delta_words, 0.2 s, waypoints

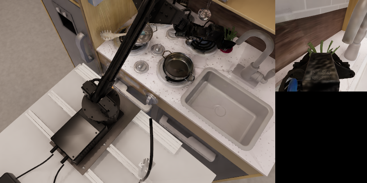R 310 606 472, 95 32 1, 2 -4 -100, 36. Camera 660, 0 91 42, 100 0 0

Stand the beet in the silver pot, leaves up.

R left 34 up 13 near 5 cw 1 close 36
